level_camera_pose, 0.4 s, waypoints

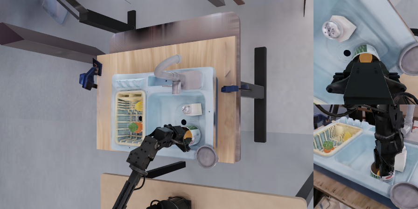R -424 741 -82, 1 100 0, 70 0 -71, 30. Camera 820, -58 82 2, 82 58 0
R394685229501600500570500429030

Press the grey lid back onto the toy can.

R396678226501600499579499439030
